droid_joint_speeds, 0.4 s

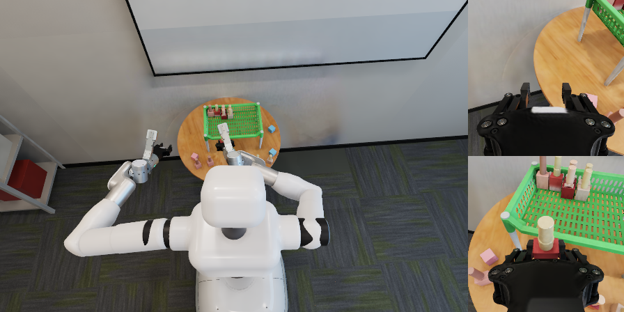R joints 46 14 -66 -98 77 31 -64, 512 55 190, 78 23 -58, 29 -96 1, 31. L joints 4 73 14 -108 -70 20 8, 494 339 185, 80 -19 -56, -23 -97 0, 38. Camera -194 -13 1340, 48 1 -88, -1 -100 -2

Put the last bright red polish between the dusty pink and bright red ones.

[-0.27, -0.12, -0.13, 0.23, -0.37, -0.28, 0.08, 1.00, 0.00, 0.00, 0.00, 0.00, 0.00, 0.00, 0.00, 0.47]
